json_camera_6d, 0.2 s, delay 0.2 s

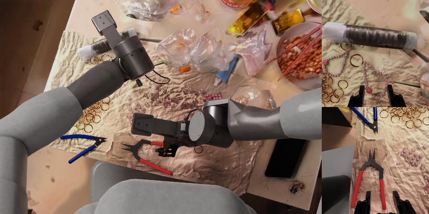R 2 90 1215, -42 18 89, 16 -95 26, 42. L -91 -98 1265, -9 1 100, 86 -50 8, 45. Camera 1277, 0 -18 -98
{"right": {"position": [0.002, 0.090, 1.215], "rotation": [-0.894, -0.253, -0.369, 0.159, -0.951, 0.265], "gripper": 0.042}, "left": {"position": [-0.091, -0.098, 1.265], "rotation": [-0.503, -0.863, -0.043, 0.859, -0.505, 0.085], "gripper": 0.045}}

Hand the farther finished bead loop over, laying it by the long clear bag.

{"right": {"position": [0.048, 0.043, 1.210], "rotation": [-0.770, -0.171, -0.615, 0.014, -0.968, 0.252], "gripper": 0.042}, "left": {"position": [-0.085, -0.090, 1.262], "rotation": [-0.213, -0.976, -0.035, 0.977, -0.214, 0.025], "gripper": 0.041}}
